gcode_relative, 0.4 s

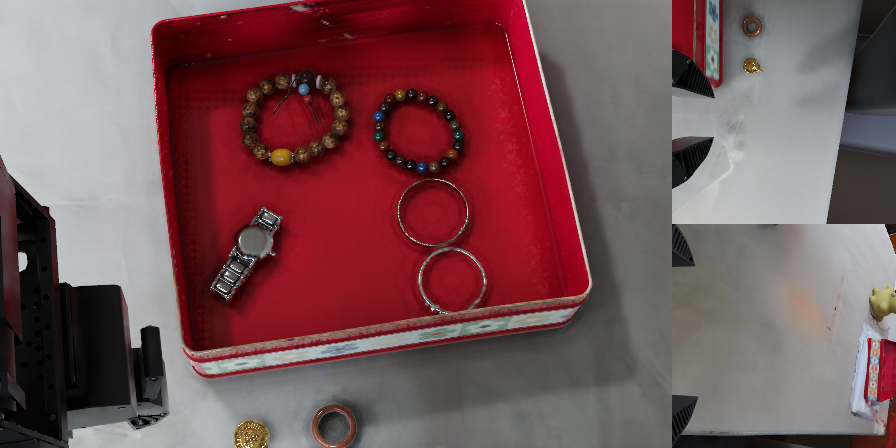R 376 -445 174, 77 28 -58, 36 -93 2, 94. L 237 135 130, 0 0 -100, -14 99 0, 33. Camera 145 3 718, 32 0 -95, 0 -100 0

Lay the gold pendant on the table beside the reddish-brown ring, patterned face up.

M2
